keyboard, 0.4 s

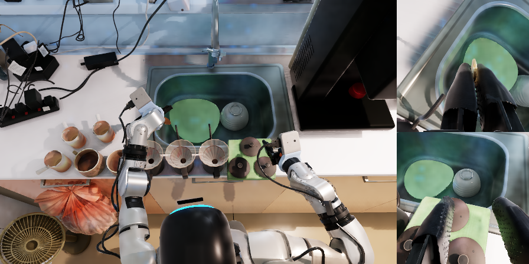R 207 703 308, -23 48 85, 97 1 25, 39. L -169 723 435, -16 76 63, 82 -25 51, 2. Camera 862, -3 90 44, 100 3 0

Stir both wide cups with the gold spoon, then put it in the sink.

L> f1 x2
